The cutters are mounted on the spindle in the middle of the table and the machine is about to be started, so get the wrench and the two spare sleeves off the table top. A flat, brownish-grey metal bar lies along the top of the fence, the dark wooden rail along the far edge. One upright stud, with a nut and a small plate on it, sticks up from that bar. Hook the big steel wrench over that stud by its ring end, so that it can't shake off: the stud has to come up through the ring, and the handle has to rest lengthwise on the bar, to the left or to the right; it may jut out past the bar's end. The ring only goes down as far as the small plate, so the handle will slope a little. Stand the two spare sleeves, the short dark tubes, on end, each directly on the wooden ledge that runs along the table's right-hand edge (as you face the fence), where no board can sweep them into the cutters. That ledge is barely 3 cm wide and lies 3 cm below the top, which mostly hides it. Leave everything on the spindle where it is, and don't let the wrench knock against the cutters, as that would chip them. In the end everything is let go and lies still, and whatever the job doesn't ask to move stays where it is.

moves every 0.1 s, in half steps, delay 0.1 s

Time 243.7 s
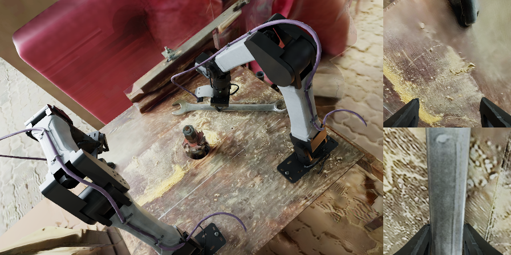C558 R486687376485599499515503599028 L390655318503600499486501599054

R472362522509498520490
R470340525512498523490
R472332526514498524490
R474336523512498523490
R482346516511498519490
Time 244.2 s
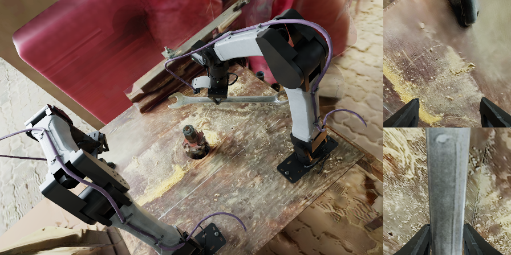C558 R485672377485599499515503599028 L390655318503600499486501599054

R487364510509498518490
R489378507507498516490
R489392507509498518490
R487400510511498519490
R484414513511498522490
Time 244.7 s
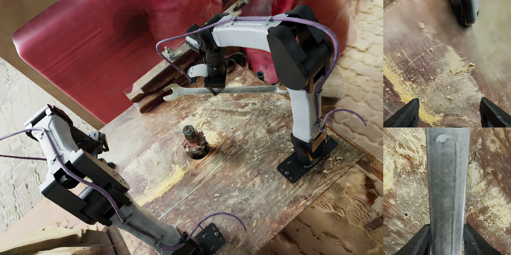C558 R486659376486599498515504599028 L390655318503600499486501599054

R482420516512498523490
R479424519514498524490
R477426520514498524490
R475426521516498525490
R475426521516498525490
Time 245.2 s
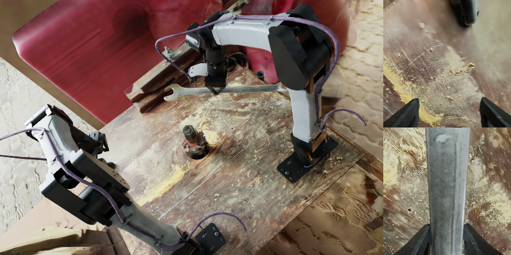C558 R486659375487599497515505599028 L390655318503600499486501599054

R475426521516498525490
R475426521516498525490
R476420530516506525490
R478422537514512527490
R483434543511524524490
R489454545507534521490
R493462551502544520490
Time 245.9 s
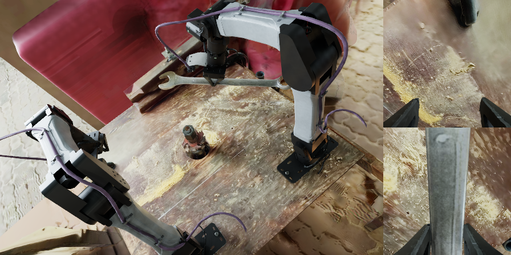C558 R486650380479598503522502598028 L390655318503600499486501599054

R492458558502552522490
R492446571504562527490
R490440579505568529490
R488440585502572532490
R485442588500574536490
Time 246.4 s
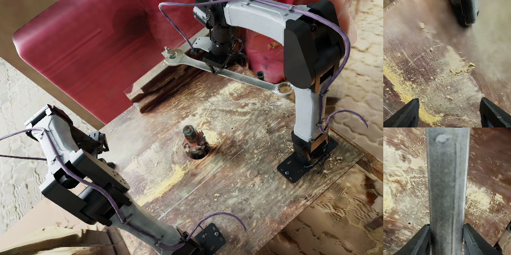C558 R489643389474596511555505583028 L390655318503600499486501599054

R484448590496574537490
R480456592494574539490
R475464595492572539490
R472464598493572541490
R467460605495570545490
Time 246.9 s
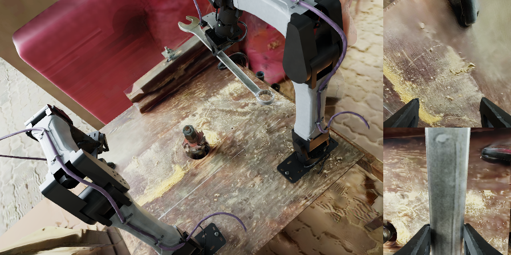C558 R492637400469593518583517554028 L390655318503600499486501599054

R465454608497570549490
R460462617497570549490
R455472626497570549490
R453466632501570552490
R454456635506570556490
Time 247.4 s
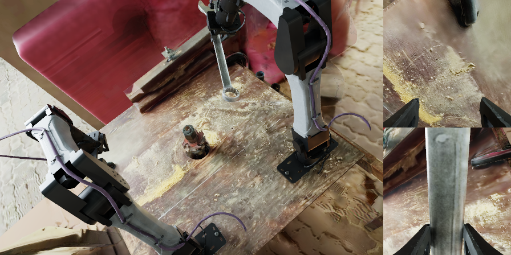C558 R491636415464590523593536506028 L390655318503600499486501599054

R455436636512568558490
R454418643520568562490
R451404653527566565490
R449398659533566568490
R450392665537564568490
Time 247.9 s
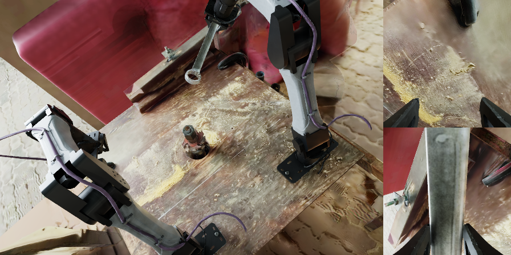C558 R489633431459583536577553466028 L390655318503600499486501599054

R453386670543562568490
R459378672551558564490
R465366675559554560490
R472356670569544555490
R475346665578536550490
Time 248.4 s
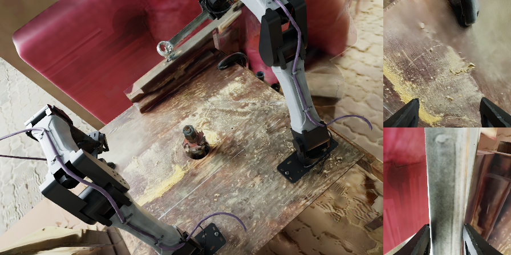C558 R484631448457574552551567447028 L390655318503600499486501599054

R479344647579528543490
R482340631580522538490
R484340613576518536490
R486338597573514533490
R486338584570512531490
